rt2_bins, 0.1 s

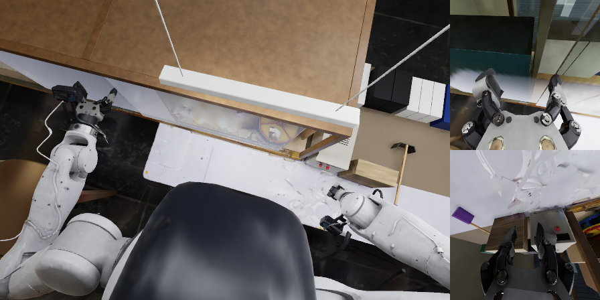R 290 -398 116, 24 -9 -97, 34 94 0, 40. L 408 483 276, 97 15 -17, 15 -99 0, 98. Camera 183 0 1027, 17 4 -98, 25 -97 0

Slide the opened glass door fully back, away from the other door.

0 128 128 128 128 128 128 170 128 123 128 128 128 128 43
